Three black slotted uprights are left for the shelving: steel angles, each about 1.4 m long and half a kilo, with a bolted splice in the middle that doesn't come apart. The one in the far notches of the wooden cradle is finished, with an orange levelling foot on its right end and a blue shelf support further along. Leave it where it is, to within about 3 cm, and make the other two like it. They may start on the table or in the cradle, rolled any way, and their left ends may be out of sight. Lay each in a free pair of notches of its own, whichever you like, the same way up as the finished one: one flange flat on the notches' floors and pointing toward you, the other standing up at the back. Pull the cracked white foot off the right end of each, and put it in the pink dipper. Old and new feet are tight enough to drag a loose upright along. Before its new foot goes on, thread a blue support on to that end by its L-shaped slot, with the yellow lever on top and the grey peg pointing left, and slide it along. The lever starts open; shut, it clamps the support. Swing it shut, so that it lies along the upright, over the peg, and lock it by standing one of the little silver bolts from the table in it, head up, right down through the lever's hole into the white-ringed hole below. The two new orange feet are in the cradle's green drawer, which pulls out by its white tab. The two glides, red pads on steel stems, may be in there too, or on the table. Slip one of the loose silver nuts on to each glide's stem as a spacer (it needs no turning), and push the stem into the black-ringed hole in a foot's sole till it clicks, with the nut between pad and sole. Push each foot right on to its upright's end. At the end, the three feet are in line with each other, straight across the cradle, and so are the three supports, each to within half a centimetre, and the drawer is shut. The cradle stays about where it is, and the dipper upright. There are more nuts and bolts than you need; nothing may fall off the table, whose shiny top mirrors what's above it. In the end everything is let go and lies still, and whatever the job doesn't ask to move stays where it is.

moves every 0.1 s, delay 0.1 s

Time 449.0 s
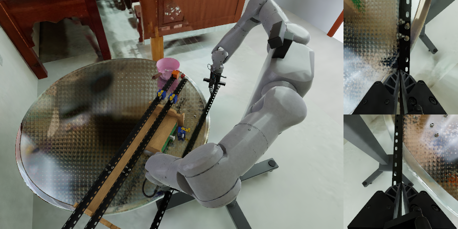C552 R565732472490593463409507542002e608603495 L495732318508600502592493461002e522603287

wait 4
R499488499 L500489501
R499477499 L499477501
R494466495 L494467497501500501498
R491461491501500502499 L491462493502500502498
R487458488501500504499 L487459490503499503498
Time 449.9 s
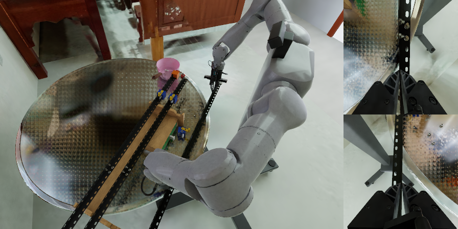C552 R565723470491593463409508541002e614599495 L495723316509600501591492460002e529603282

R486456487501501504499 L485457490503499504498
R482458488502501504499 L480460491503498505498e551559475
R477461488502501504499 L476463492505496505498
R472472486501500503499 L471473489503499503498
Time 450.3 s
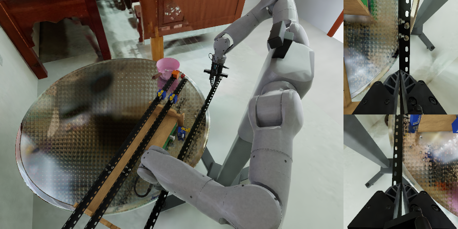C552 R560706464488593465409504542002e624594494 L489707311506600502592496460002e546615271

R469482486 L469485488
R476490489500499502499 L475490490
R476494490 L475493491500500501498
R470495489 L470495490
